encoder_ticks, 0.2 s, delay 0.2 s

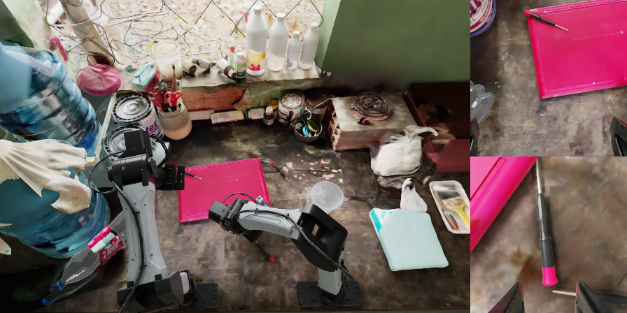R joints 59 108 71 -59 22 106, 216 6 56, 28 -27 -92, -71 -70 -1, 37. L joints 13 77 96 -84 6 12, 273 271 310, 43 -1 -90, -2 -100 0, 98. Camera -115 49 984, 57 2 -82, -1 -100 -3
2720,3280,2861,1379,2304,3252,37,2191,2926,3135,1095,2115,2186,98

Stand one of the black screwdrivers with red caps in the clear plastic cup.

2711,3315,2815,1458,2312,3223,36,2191,2926,3135,1095,2115,2186,98
